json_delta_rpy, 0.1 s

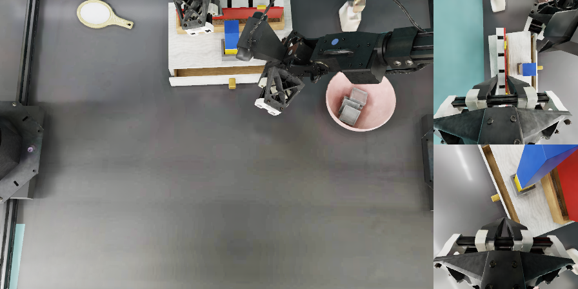R 155 -66 35, 15 41 -90, 94 -35 0, 0. L 277 24 111, 17 -41 -89, -98 -3 -17, 22. Camera -164 -9 804, 23 4 -97, 3 -100 -4

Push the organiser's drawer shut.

{"right": {"position": {"x": 2.9, "y": 0.3, "z": 0.0}, "rotation": {"roll": -0.3, "pitch": 0.0, "yaw": -0.4}}, "left": {"position": {"x": -0.2, "y": 0.2, "z": -0.5}, "grip": 0.13}}
